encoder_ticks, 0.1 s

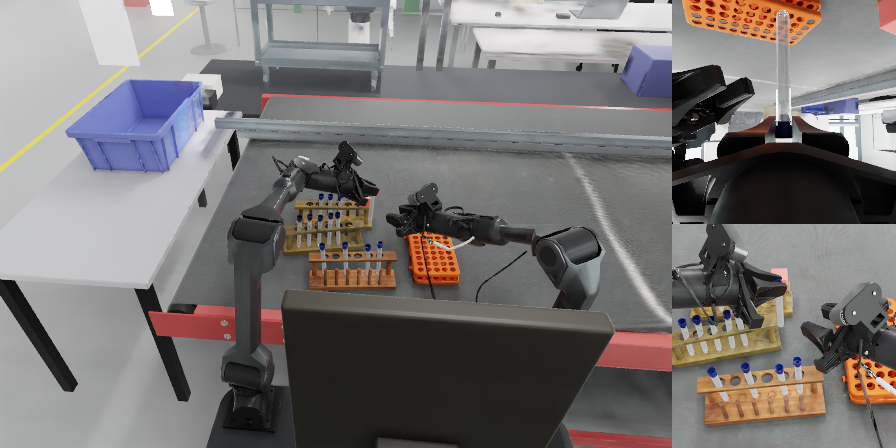R joints 24 90 -54 -55 -23 45, 399 -48 199, 68 66 -31, -69 72 1, 32. L joints -13 108 -95 -65 54 82, 440 19 250, 33 -84 -43, 93 36 0, 14. Camera -548 135 927, 78 -2 -63, -2 -100 0
2316,3072,1438,1428,1788,2564,32,1897,3282,965,1310,2658,2984,14

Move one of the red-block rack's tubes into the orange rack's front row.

2316,3072,1438,1428,1788,2564,32,1883,3286,974,1304,2638,2990,9
